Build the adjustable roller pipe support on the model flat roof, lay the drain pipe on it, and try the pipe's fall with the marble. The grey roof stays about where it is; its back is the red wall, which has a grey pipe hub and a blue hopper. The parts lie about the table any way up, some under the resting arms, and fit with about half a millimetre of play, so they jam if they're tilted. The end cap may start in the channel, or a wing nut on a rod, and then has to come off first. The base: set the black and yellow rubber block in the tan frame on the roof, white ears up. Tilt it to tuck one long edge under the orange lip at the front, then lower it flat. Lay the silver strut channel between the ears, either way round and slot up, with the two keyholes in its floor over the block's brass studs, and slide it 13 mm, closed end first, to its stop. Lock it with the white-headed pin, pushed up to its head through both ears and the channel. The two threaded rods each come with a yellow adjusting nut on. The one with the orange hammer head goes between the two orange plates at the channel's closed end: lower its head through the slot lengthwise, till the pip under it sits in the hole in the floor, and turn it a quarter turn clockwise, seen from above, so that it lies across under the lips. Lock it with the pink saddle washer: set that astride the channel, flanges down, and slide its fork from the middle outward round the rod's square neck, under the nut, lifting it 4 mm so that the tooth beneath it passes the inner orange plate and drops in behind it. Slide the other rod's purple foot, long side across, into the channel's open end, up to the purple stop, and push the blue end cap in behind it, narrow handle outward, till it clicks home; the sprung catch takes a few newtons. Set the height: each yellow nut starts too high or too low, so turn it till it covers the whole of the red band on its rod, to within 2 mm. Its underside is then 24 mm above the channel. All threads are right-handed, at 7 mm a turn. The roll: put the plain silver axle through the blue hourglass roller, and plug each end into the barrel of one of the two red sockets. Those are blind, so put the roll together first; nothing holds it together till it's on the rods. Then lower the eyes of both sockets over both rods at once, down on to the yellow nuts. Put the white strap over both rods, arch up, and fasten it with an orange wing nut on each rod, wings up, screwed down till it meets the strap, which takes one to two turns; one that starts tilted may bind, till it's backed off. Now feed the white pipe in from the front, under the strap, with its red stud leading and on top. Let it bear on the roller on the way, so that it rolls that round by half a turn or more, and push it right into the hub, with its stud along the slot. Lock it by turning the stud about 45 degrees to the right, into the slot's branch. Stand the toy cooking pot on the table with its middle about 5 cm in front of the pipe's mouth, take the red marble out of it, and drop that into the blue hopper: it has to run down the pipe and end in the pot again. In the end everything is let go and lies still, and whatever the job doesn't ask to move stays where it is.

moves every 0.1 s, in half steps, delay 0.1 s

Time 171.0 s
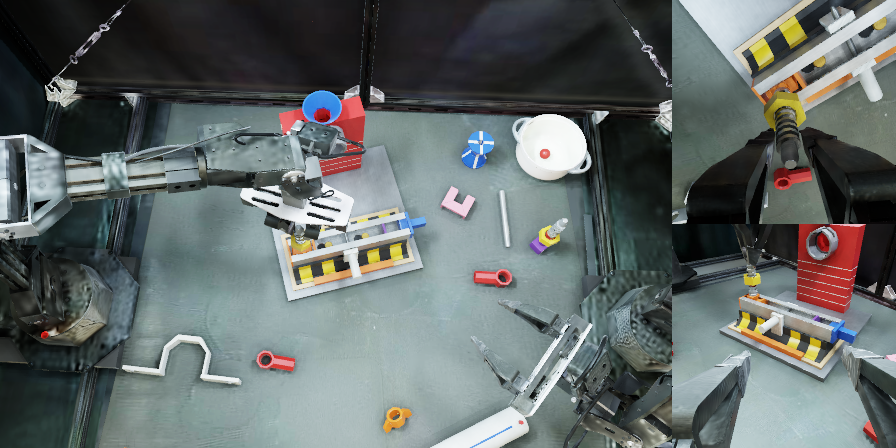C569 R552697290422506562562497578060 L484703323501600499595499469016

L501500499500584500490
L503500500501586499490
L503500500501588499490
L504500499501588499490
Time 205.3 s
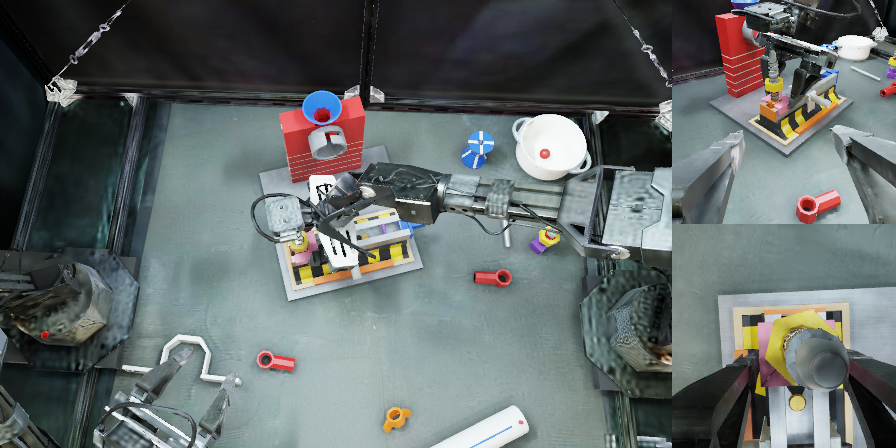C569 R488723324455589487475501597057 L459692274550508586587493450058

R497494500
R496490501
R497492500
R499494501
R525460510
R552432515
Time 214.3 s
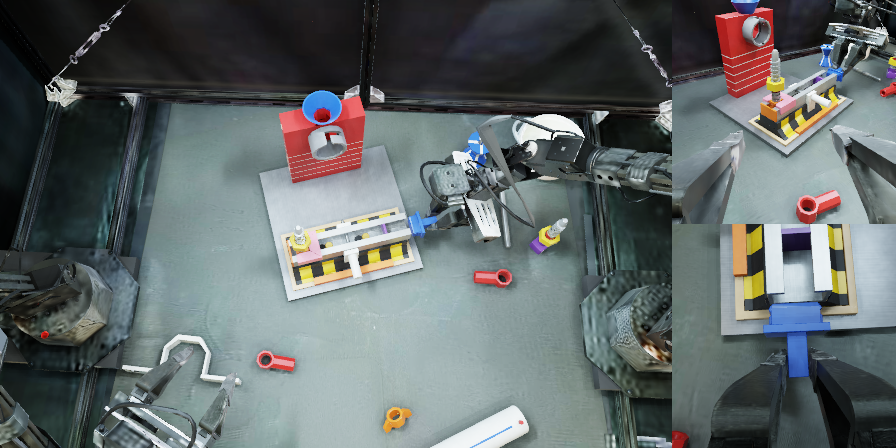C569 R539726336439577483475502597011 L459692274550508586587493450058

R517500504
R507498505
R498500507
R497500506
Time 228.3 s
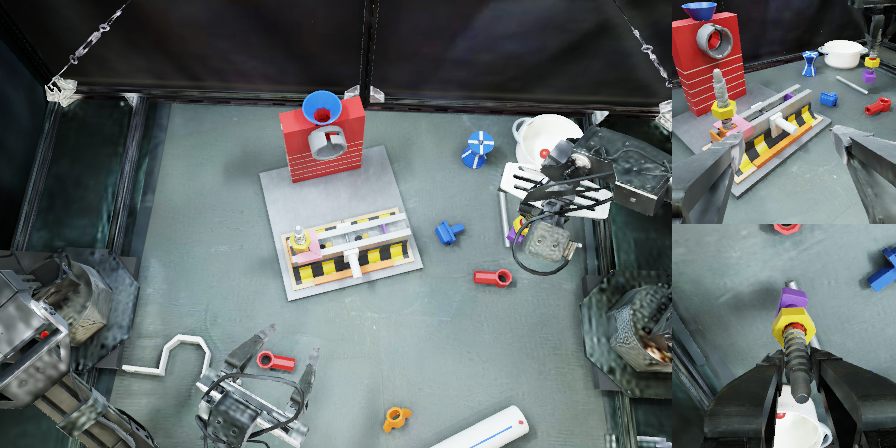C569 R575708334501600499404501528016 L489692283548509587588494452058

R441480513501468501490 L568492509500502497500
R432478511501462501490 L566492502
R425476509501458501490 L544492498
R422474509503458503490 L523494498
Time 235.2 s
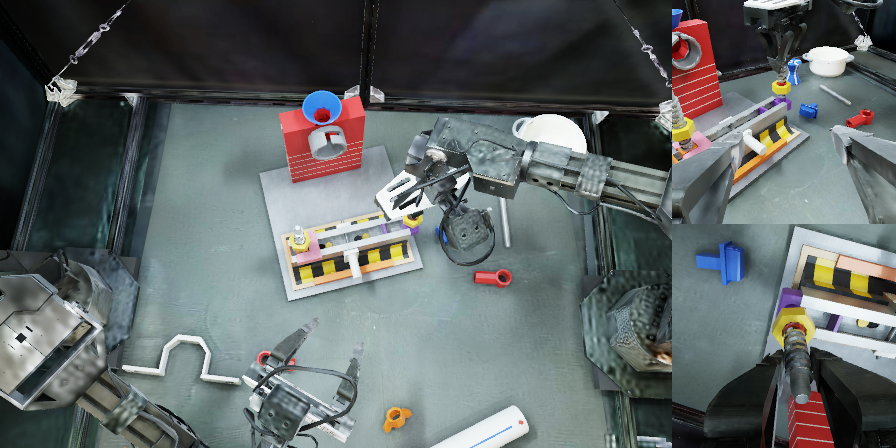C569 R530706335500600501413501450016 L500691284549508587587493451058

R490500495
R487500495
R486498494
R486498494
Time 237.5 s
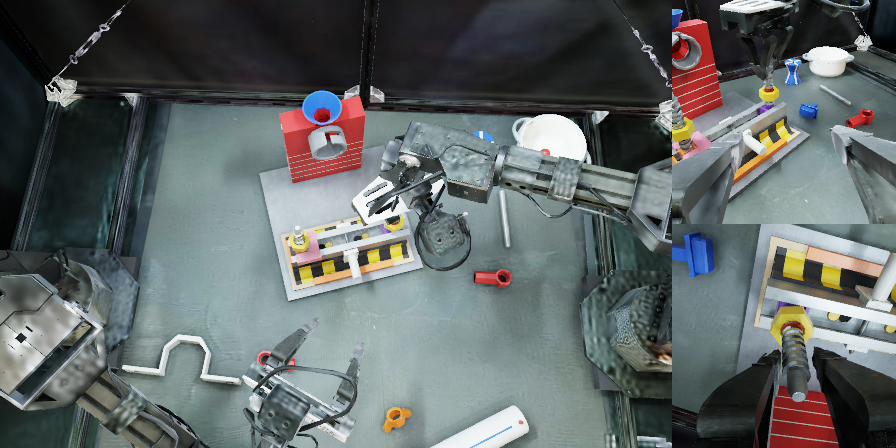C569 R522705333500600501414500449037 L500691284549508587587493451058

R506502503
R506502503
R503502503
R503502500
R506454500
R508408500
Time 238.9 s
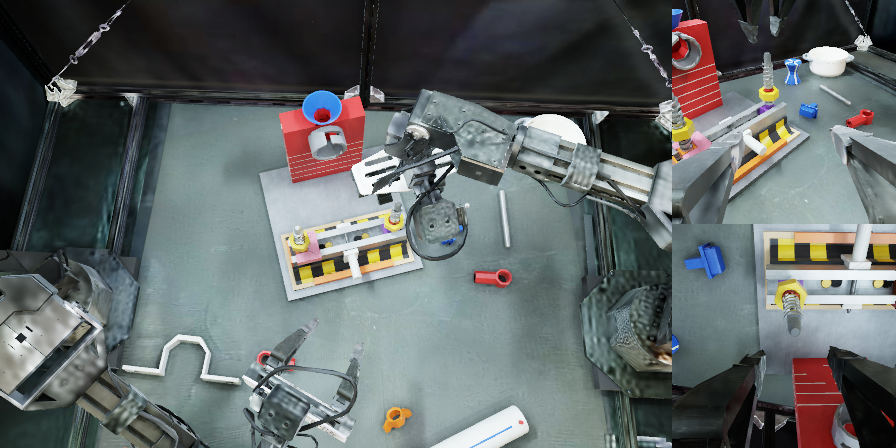C569 R523691334500600501403500477041 L500691284549508587587493451058

R511496515498546504500
R511494515498546504500
R511496512498544504500
R512496508498542504500
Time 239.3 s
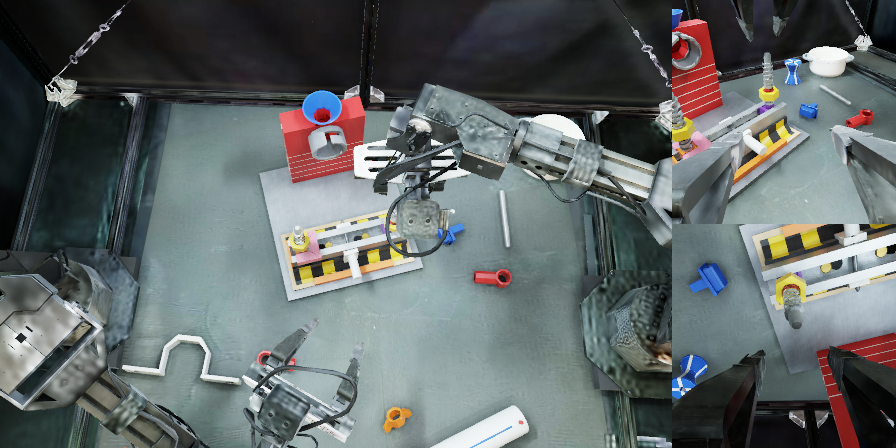C569 R524691336499600500400499505041 L500691284549508587587493451058

R514498509498544504500
R512496508498544504500
R514498509500544503500
R515500505500544503500
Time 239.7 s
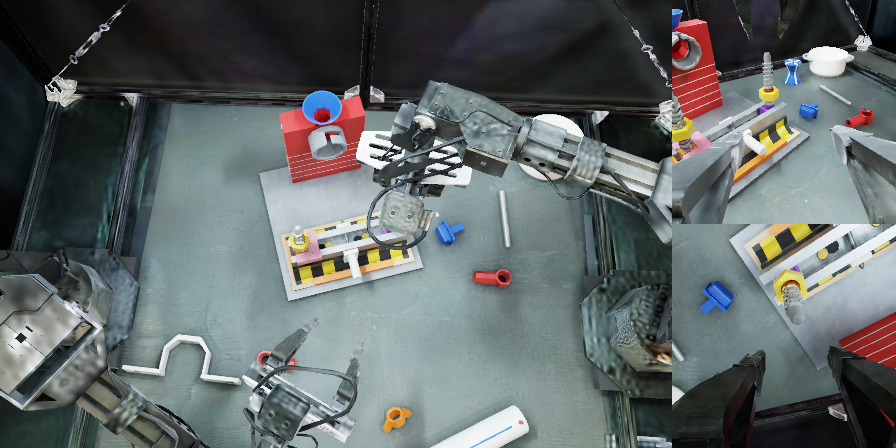C569 R525692337498600499405498532041 L500691284549508587587493451058

R517502506497544503500
R518502508497544503500
R518504505497544503500
R517504504499544501500
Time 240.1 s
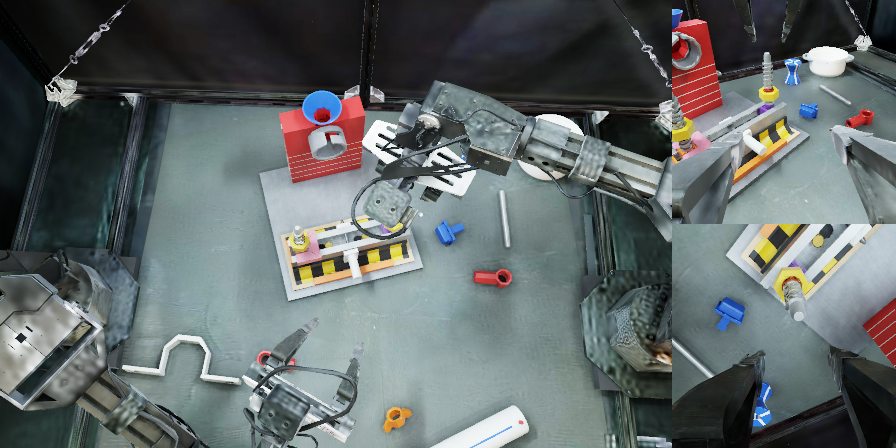C569 R527693338497600498418499557041 L500691284549508587587493451058

R517506501497544503500
R517508504497544503500
R518506505497544503500
R520508504499544501500
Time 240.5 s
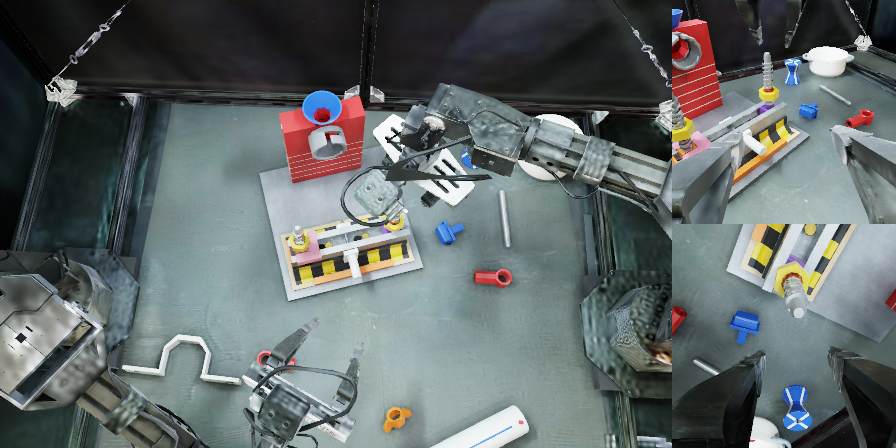C569 R529695338497600497434500575041 L500691284549508587587493451058

R521508502497544500500
R518506502497544503500
R518508502497544503500
R518508502497544503500
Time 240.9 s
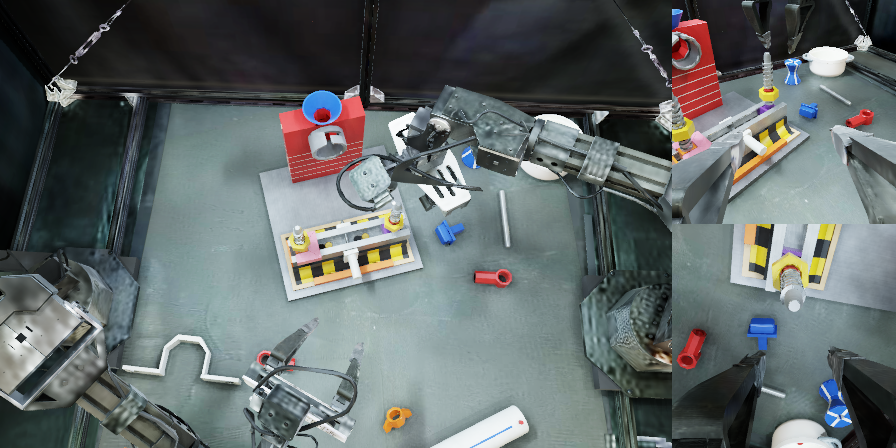C569 R532698338497600496461502592041 L500691284549508587587493451058

R517510501497544500496
R517508501497542500500
R513502502499528501500
R511502503499524501500
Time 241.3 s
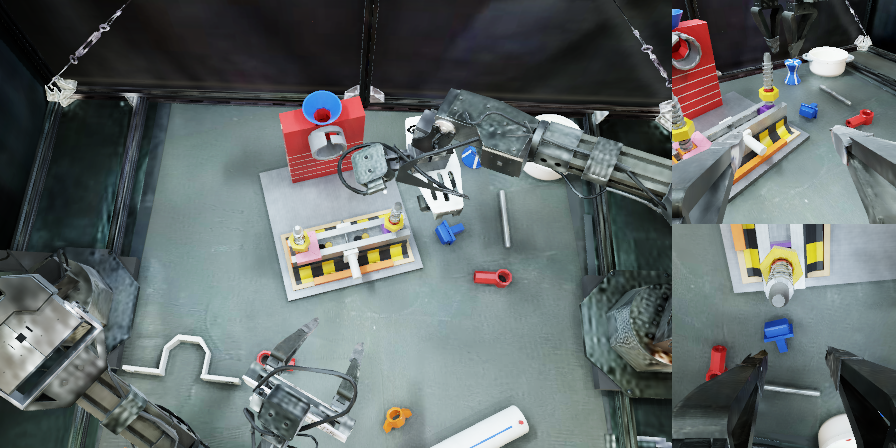C569 R534700338497600495482504598038 L500691284549508587587493451058

R513502502500528503500
R513502502500528503500
R513502505500530503500
R513504505497534503500
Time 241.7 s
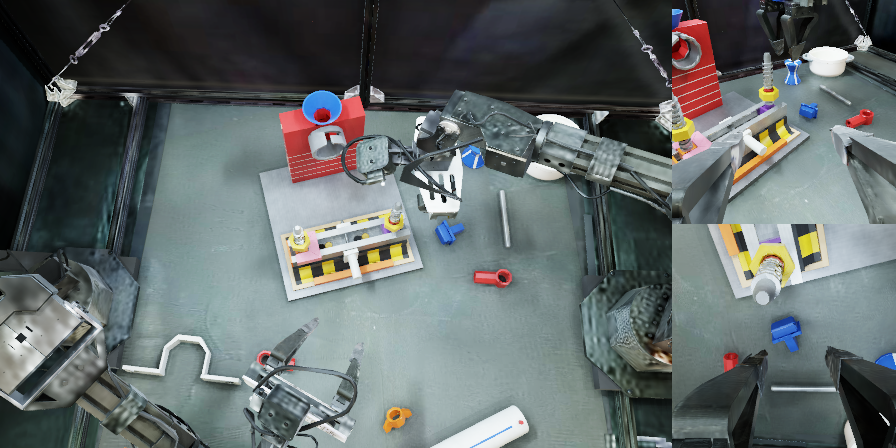C569 R536702338496600495501505600038 L500691284549508587587493451058

R511502503497528503500
R508498503499516501500
R507496502501506501500
R506496500
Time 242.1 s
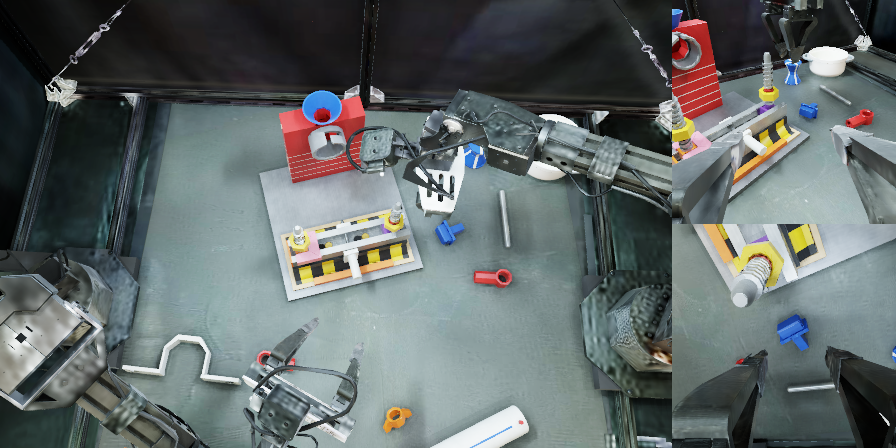C569 R537703338496600494513507599038 L500691284549508587587493451058

R504494502
R503494503
R504496502
R504498502
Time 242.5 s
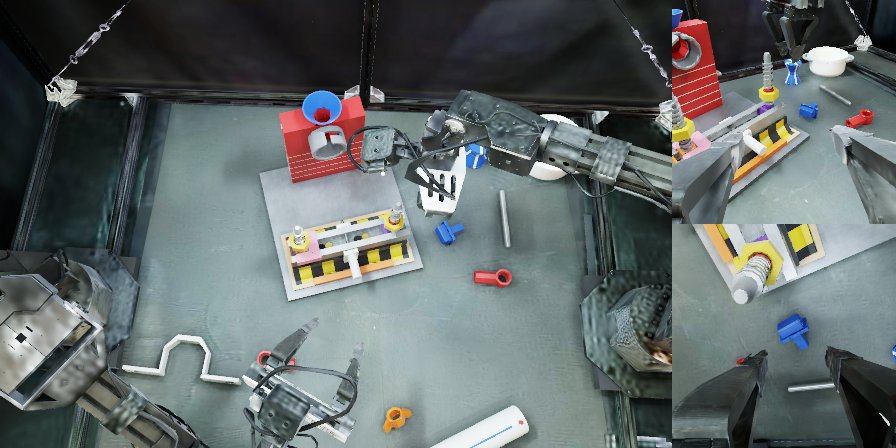C569 R537702338496600494513506599038 L500691284549508587587493451058

hold
hold
hold
R504504502497516500500
R507508502497532500500
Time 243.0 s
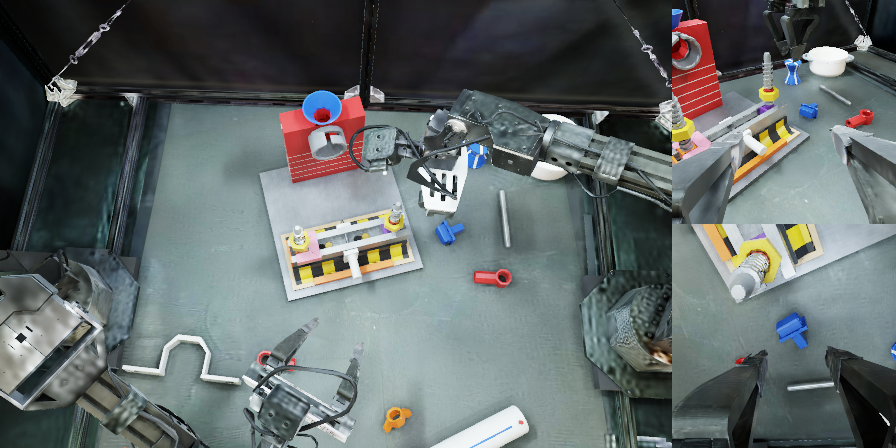C569 R538702338495600494516506598038 L500691284549508587587493451058

R511512503497542500500
R510512499494542500500
R510512499494542500500
R511510501494542500500
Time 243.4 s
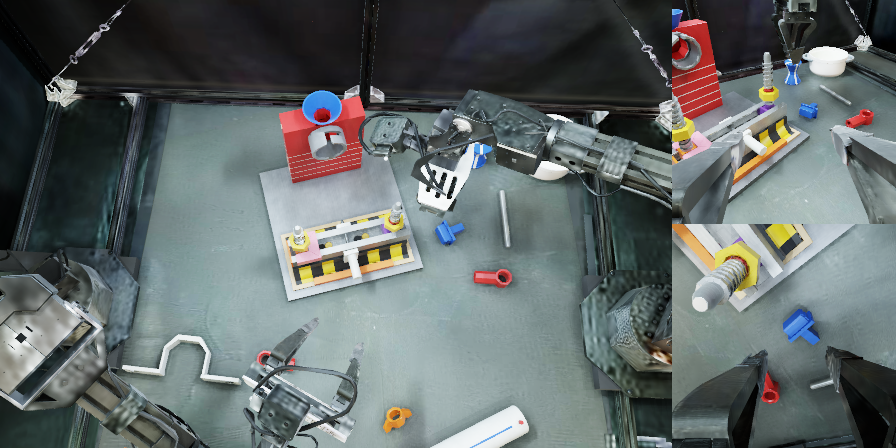C569 R540705338494600493543509590038 L500691284549508587587493451058

R508510500497542500500
R510510499497542500500
R510512499496542498500
R510512499496542498500
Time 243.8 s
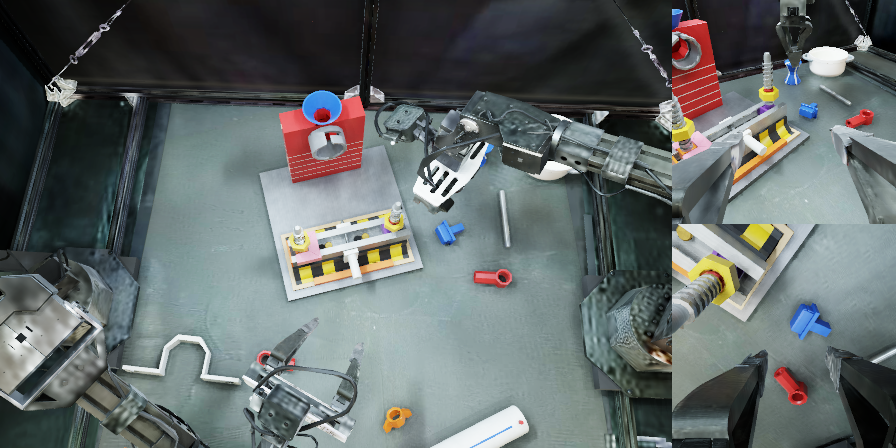C569 R542706338493600493566510574038 L500691284549508587587493451058

R508512500496542501500
R508510500496540501500
R508512500497542500500
R510512499496542498500
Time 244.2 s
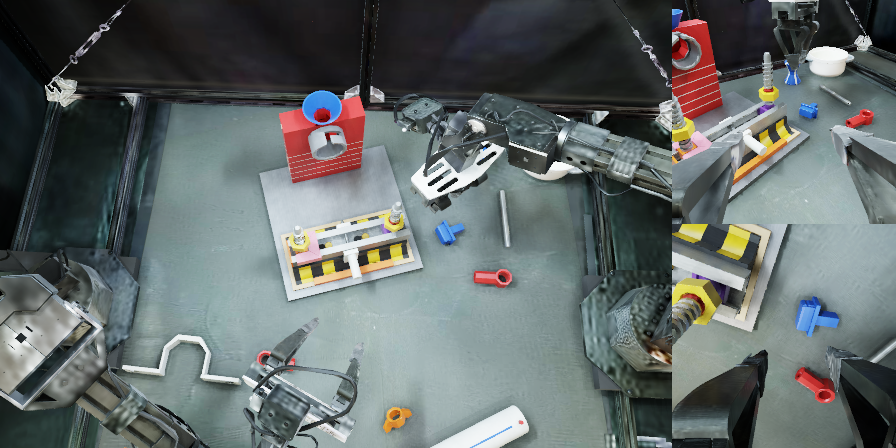C569 R543708338491599493584511553038 L500691284549508587587493451058

R511514498496542498500
R511512501496542498500
R510512499496542498500
R510514499496540498500
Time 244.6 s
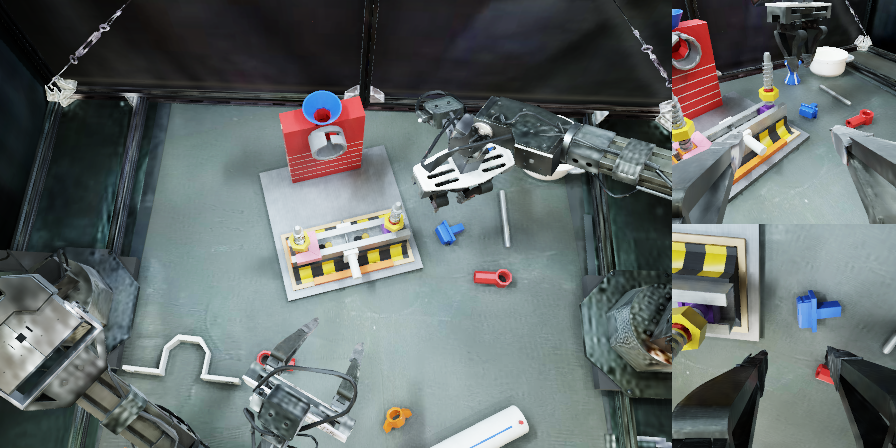C569 R545710338490599493596511527038 L500691284549508587587493451058

R511514498496540498500
R511516498496542498500
R511514501496542498500
R511516498496542498500
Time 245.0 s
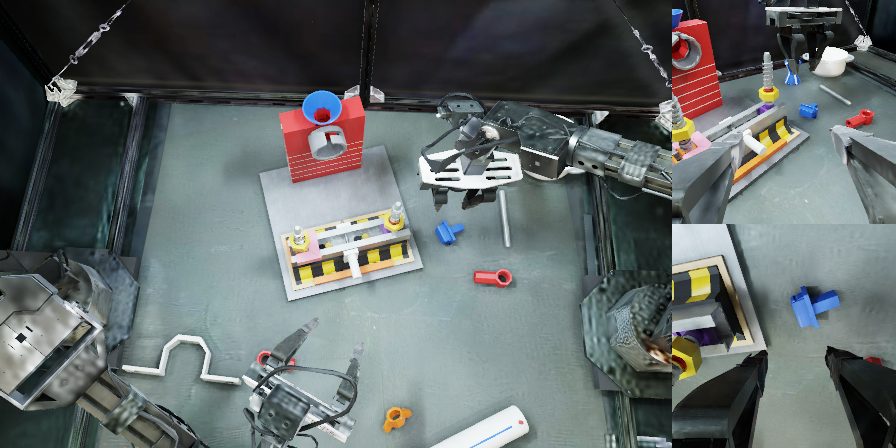C569 R547712338489599493599511500038 L500691284549508587587493451058

R511516498496542498500
R513516496496540498500
R514516498496540498500
R513516499496542498500
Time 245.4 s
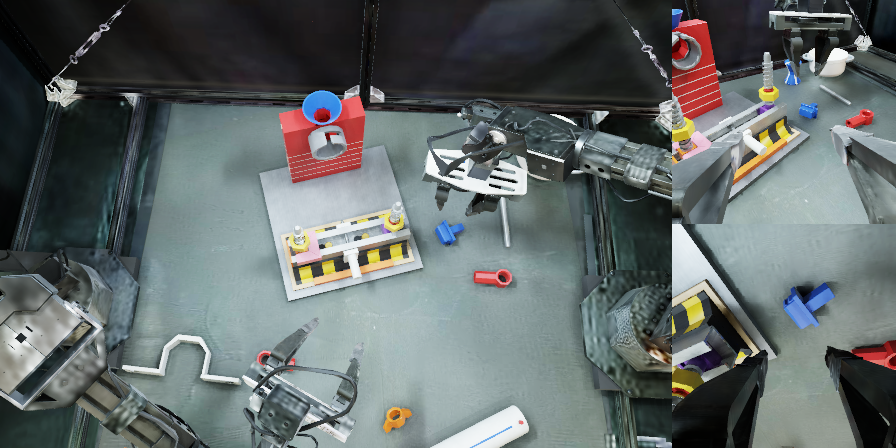C569 R549715337488599494596510473038 L500691284549508587587493451058

R513518499494542497500
R511518498494542497500
R514518498494540497500
R513516499496540498500
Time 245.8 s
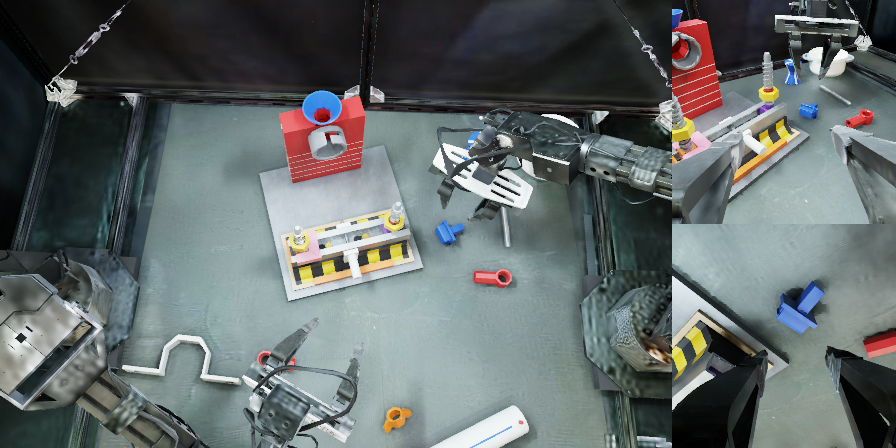C569 R550717337487599494586508450038 L500691284549508587587493451058

R514516498494542497500
R513516496494542497500
R511516498494540497500
R510518499494538497500
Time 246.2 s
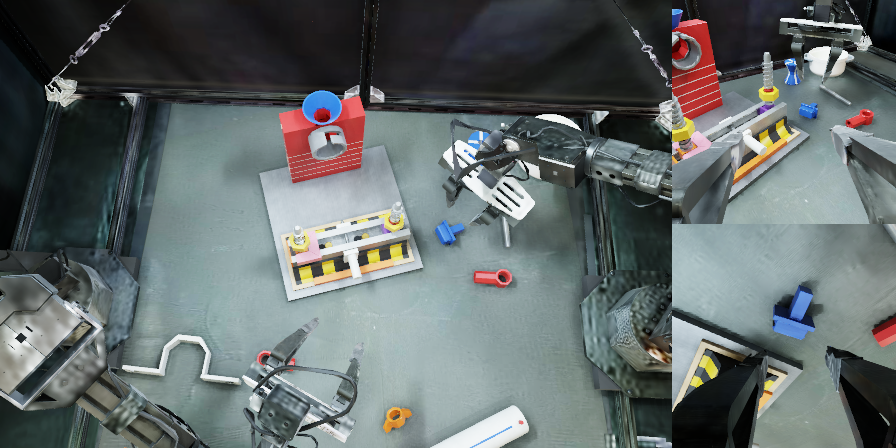C569 R552718337487599495569505428038 L500691284549508587587493451058

R511518498494532497500
R511516498497528497500
R513516496497526497500
R513514496497520497500
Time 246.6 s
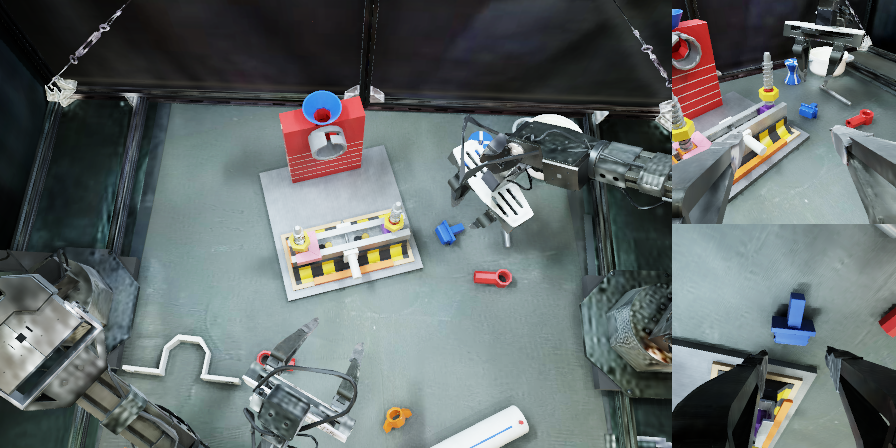C569 R553720337486599495550503414038 L500691284549508587587493451058

R510512499497520497500
R506510500496522498500
R503508500496514498500
R501508499497506497500
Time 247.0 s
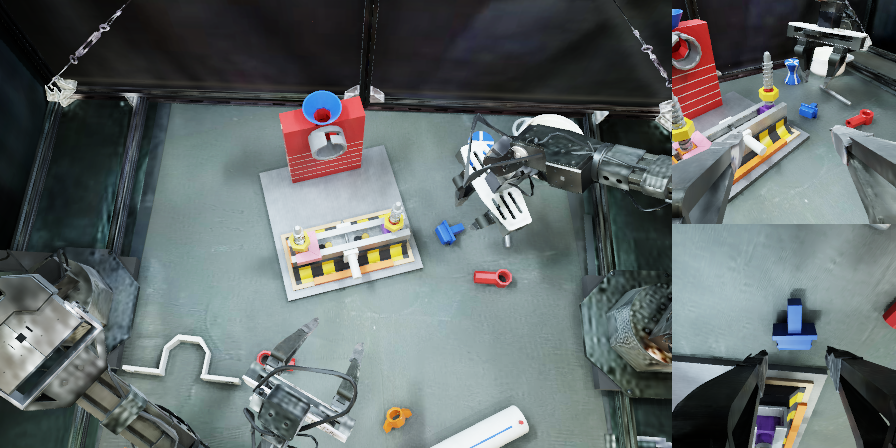C569 R554721337485599496539502408038 L500691284549508587587493451058

R503508497
R503506497
R504508496
R503508497
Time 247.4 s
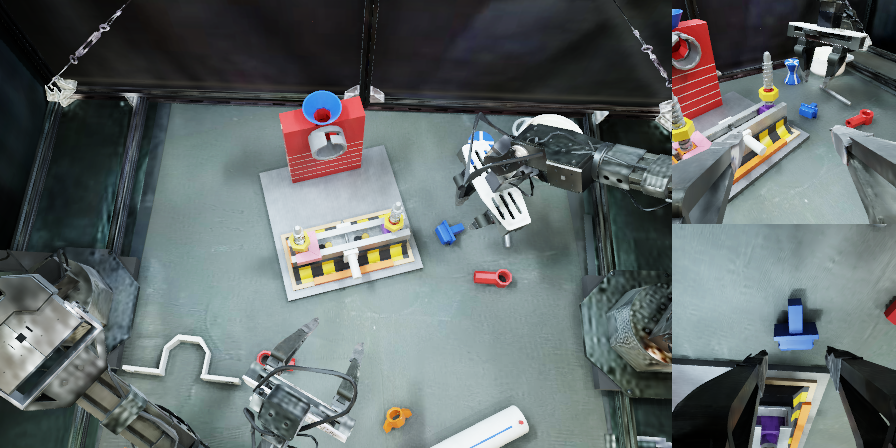C569 R554721337486599496538502408038 L500691284549508587587493451058

R502506496
R500506497
R500506497
R500504500
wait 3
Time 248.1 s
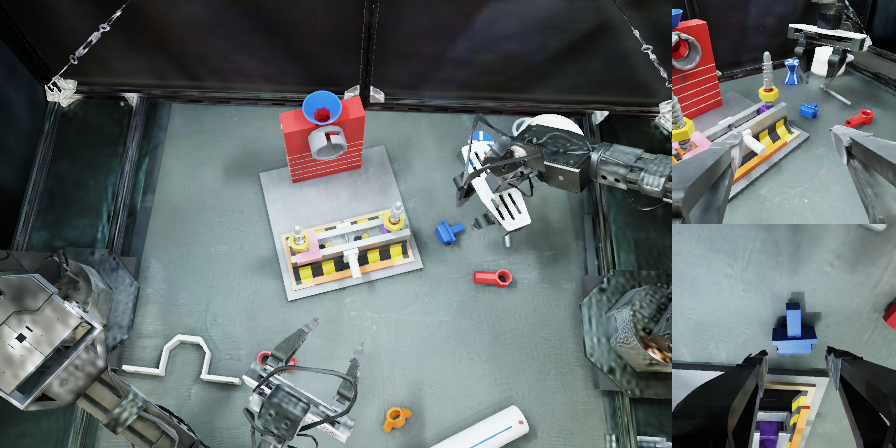C569 R555722337487599495538501408038 L500691284549508587587493451058

hold
R494520497500496500500
R490538495
R492534494
R495532491
R498532491499496501500
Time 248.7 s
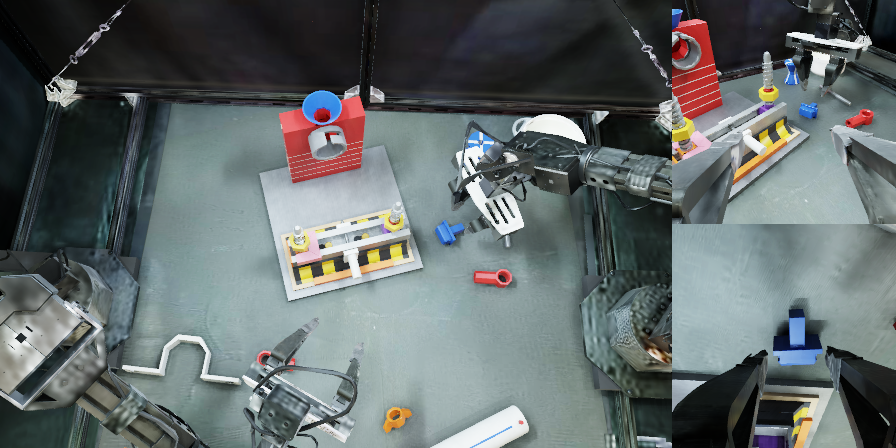C569 R553727337487599496539501408038 L500691284549508587587493451058

R499532493
R499522493
R500520494
R502518496
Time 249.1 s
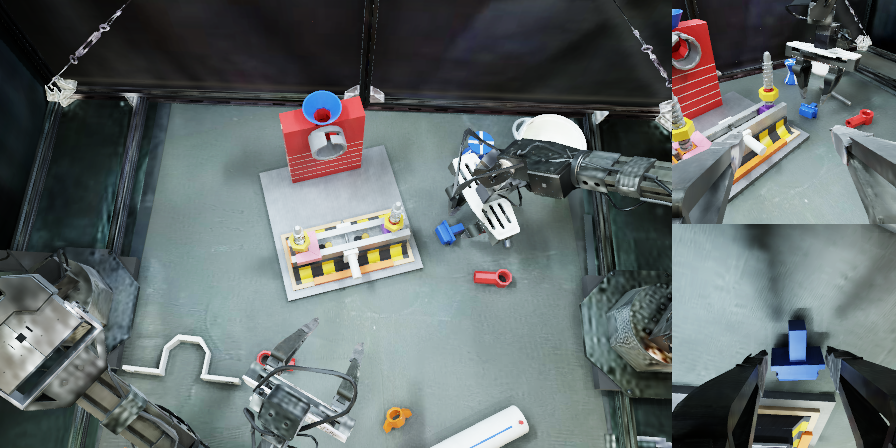C569 R553731337486599495540501408038 L500691284549508587587493451058

R500518494
R502518496499500499500
R502516496
R502514496
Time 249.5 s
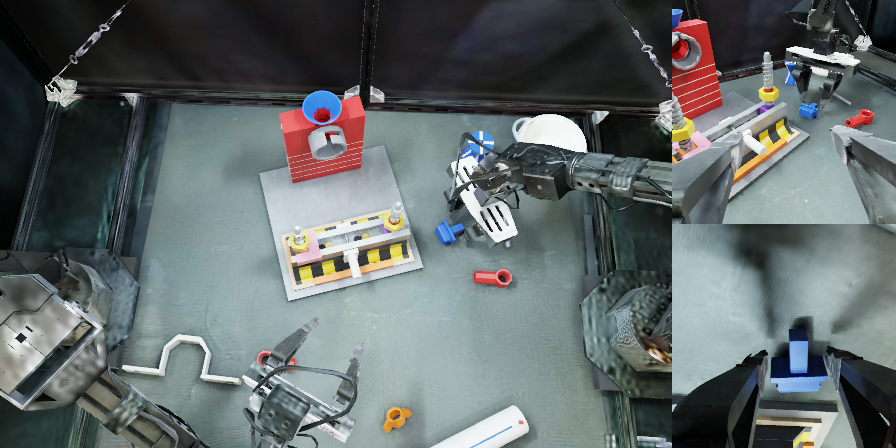C569 R553734337487599495540501408038 L500691284549508587587493451058

R500512497
R500508497
R500504497
R500502497
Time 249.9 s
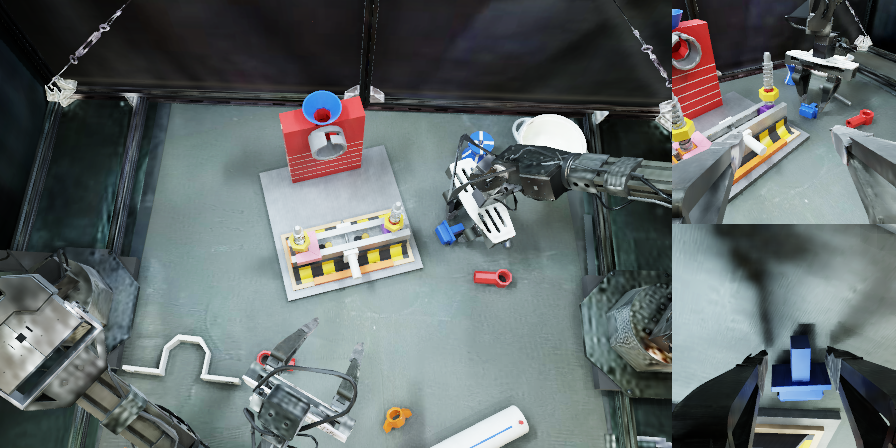C569 R553736337487599495540500408038 L500691284549508587587493451058

R502502496
R502502496
R500500497
R500502497
R500502497
R501502499
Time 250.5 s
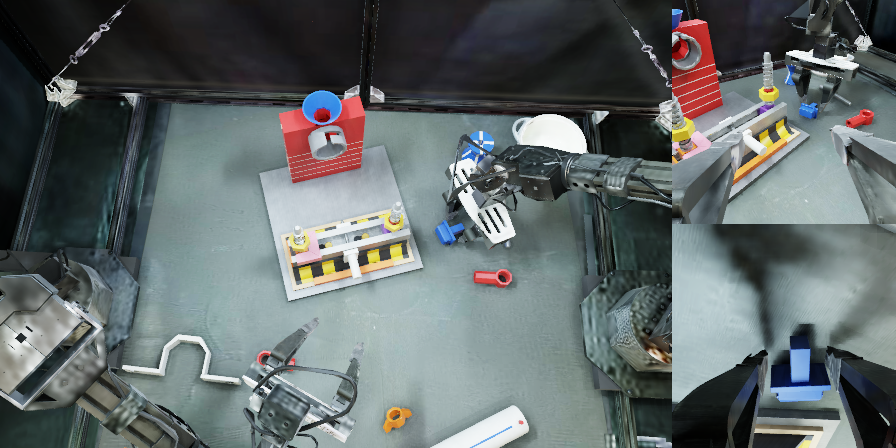C569 R553736337487599495540500408038 L500691284549508587587493451058

R501500499
hold
hold
R500498500501500501462
R500500500501500501462
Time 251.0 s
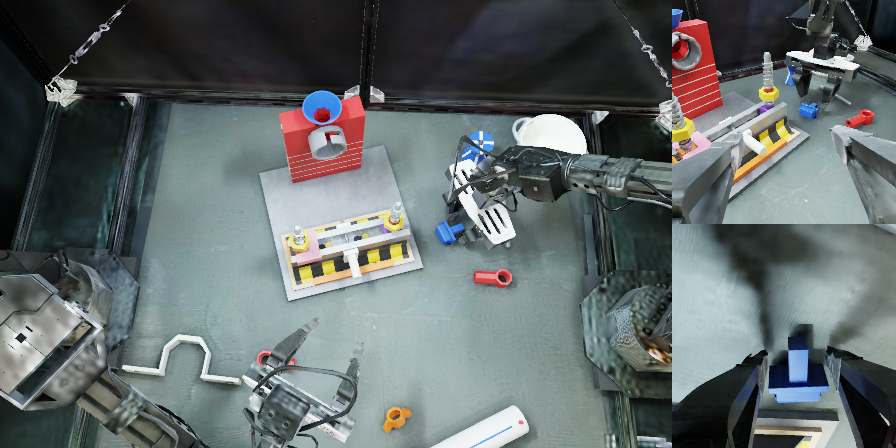C569 R553736336487599494540500408023 L500691284549508587587493451058

R499498501501500501477
R499498501501500501489
R499498501500500500489
R500498500500500500489
R499496501
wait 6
R490462498500504497490
R480426496500506494490
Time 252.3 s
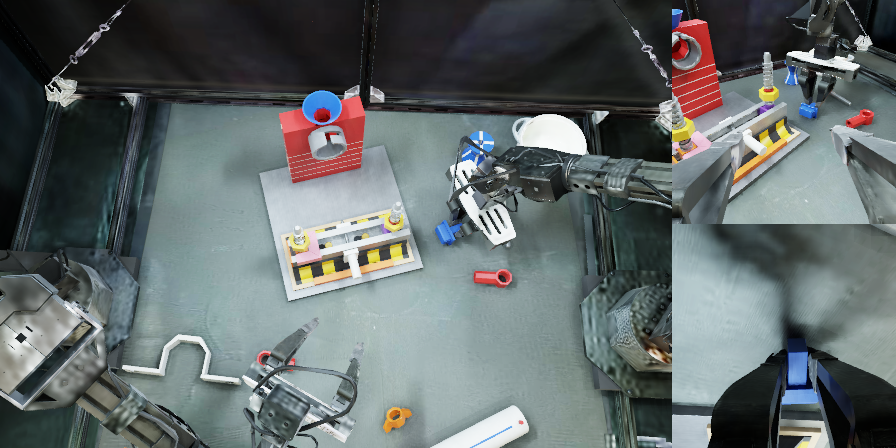C569 R553735336488599494539500408011 L500691284549508587587493451058

R460412504506514489490
R447416513511520485490
R447446513509518486490
R456476511508512490490
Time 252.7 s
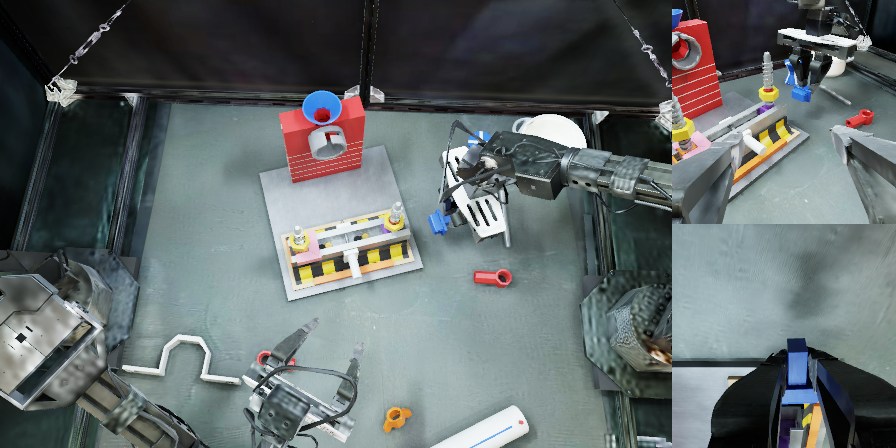C569 R547722336494600498530500405011 L500691284549508587587493451058

R467496508506508492490
R475500509506506495490
R483508505
R489514502500502497490
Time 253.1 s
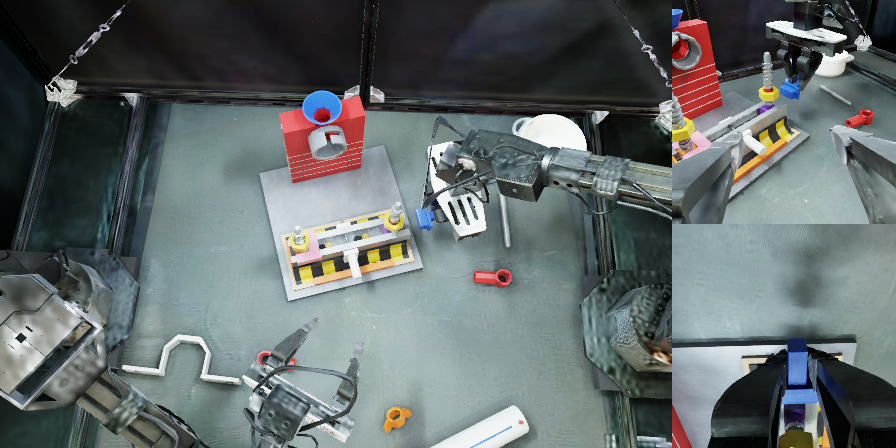C569 R542720337498600502525502403011 L500691284549508587587493451058

R493516501
R493516501
R493518501500502497490
R494520500
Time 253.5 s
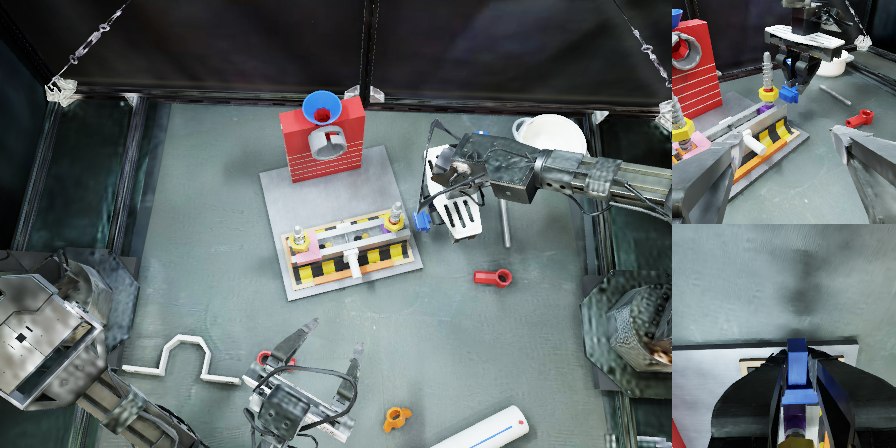C569 R541722336499600501525502403011 L500691284549508587587493451058

R494514500
R494508503
R494506503
R497506503
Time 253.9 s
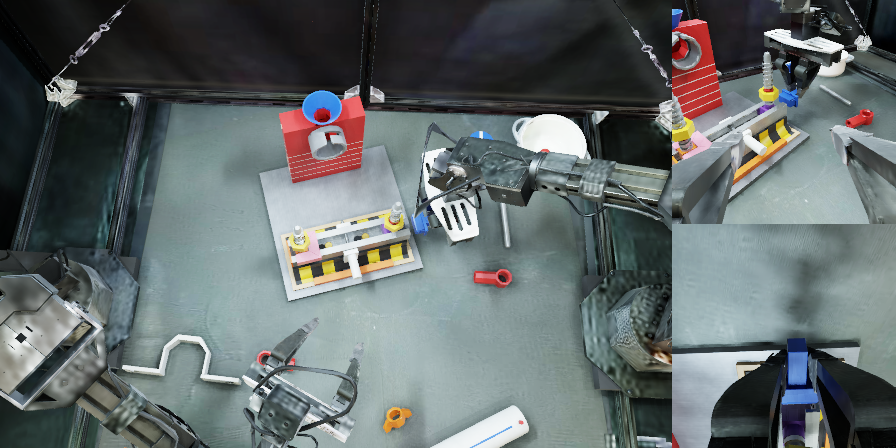C569 R541723336500600501525501403011 L500691284549508587587493451058

R496504504
R498504504
R497504503
hold
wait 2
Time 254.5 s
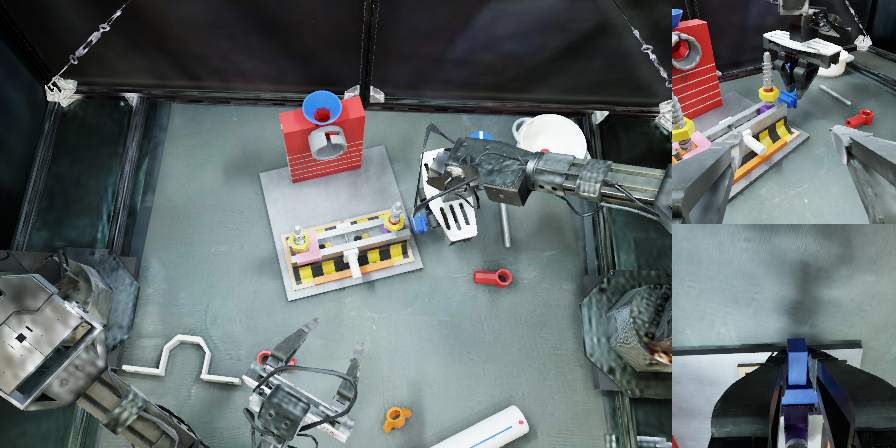C569 R540724336500600501525501403011 L500691284549508587587493451058

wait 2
R496500498499500499490
R493500495
R490500495
R487502495499500496490
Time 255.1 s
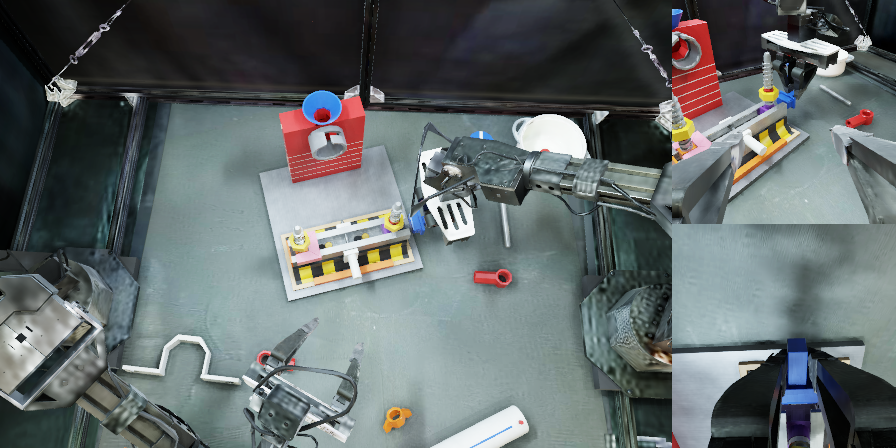C569 R539724336500600501524501403011 L500691284549508587587493451058

R489502497
R492502497
hold
hold
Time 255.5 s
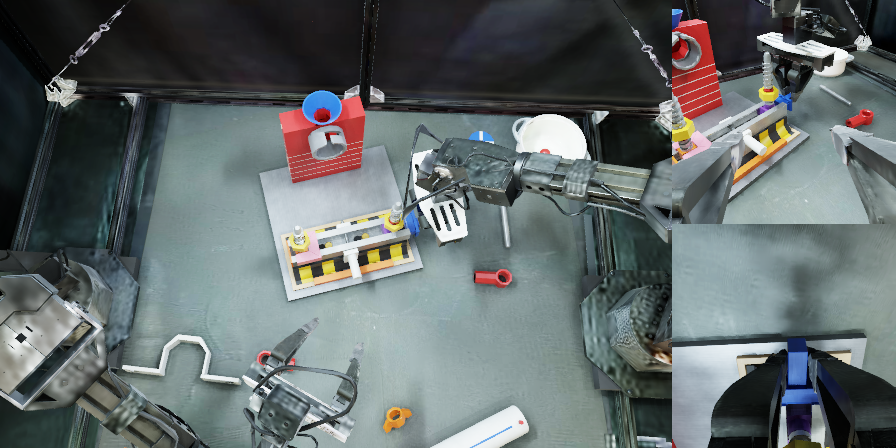C569 R537724336502600501524500403011 L500691284549508587587493451058

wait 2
R497498497501498501490
R492498494
R492498494
R490498495500498503490
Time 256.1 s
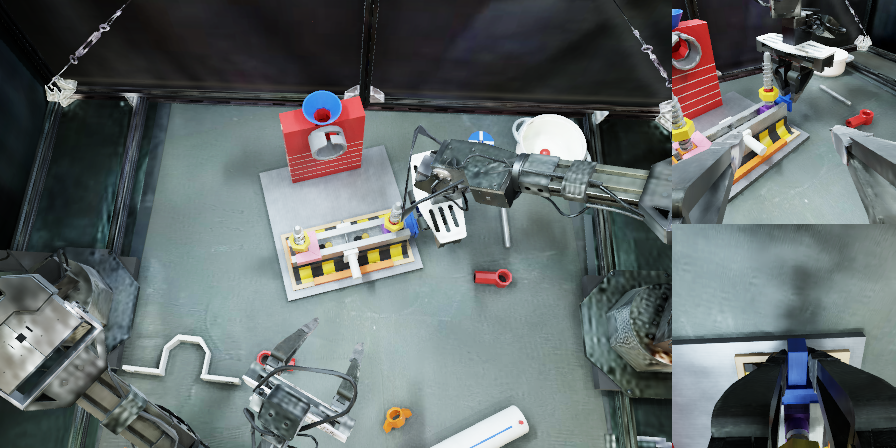C569 R537724335502600501525501403011 L500691284549508587587493451058

R486498491500496506490
R486496491
R485496489
R484496488
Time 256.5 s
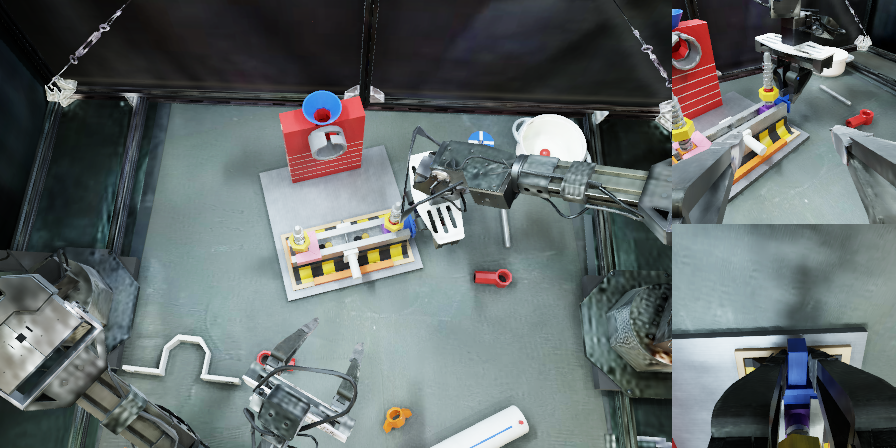C569 R536724335501600502525501403011 L500691284549508587587493451058

R482496486
R478494485500496506490
R475494482500494506490
R478494485500496506490
